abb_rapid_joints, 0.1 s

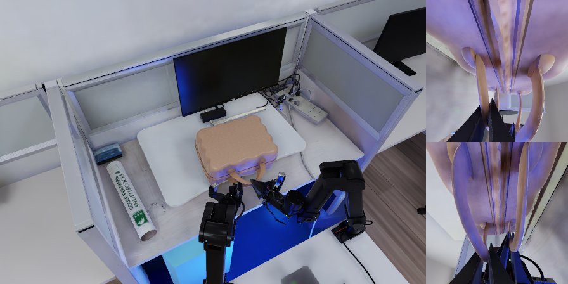R joints 60 110 26 90 37 89, 294 -7 87, 92 38 4, 1 7 -100, 8. L joints -35 103 24 73 9 -86, 326 29 52, 69 -71 -13, 10 -9 99, 7. Camera -192 401 1092, 57 -28 -77, -44 -90 0
T_ROB_R: MoveAbsJ [59.7,109.7,26.1,89.7,36.9,89.4], vmax, fine, tool0;
T_ROB_R: g_MoveTo 8.5;
T_ROB_L: MoveAbsJ [-35.1,103.3,24.2,73.2,9.5,-86.3], vmax, fine, tool0;
T_ROB_L: g_MoveTo 6.8;

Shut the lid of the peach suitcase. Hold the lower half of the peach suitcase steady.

T_ROB_R: MoveAbsJ [59.3,109.6,25.2,86.1,37.2,89.4], vmax, fine, tool0;
T_ROB_R: g_MoveTo 3.7;
T_ROB_L: g_MoveTo 2.4;
